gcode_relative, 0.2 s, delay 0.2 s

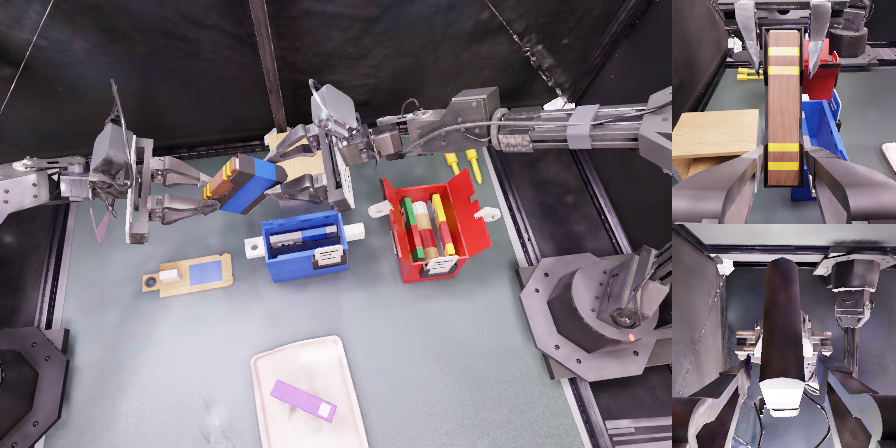R 211 10 220, -1 97 -25, -100 -1 -1, 45. L 212 100 192, 0 -93 -37, -100 0 -1, 27. Camera -122 -38 732, 43 -6 -90, -14 -99 0

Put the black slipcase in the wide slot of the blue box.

T1 G91 G1 X-1.5 Y-28.5 Z7.2 A0.0 B0.0 C0.0 S45.9
T2 G91 G1 X0.0 Y0.0 Z0.0 A0.0 B0.0 C0.0 S17.0
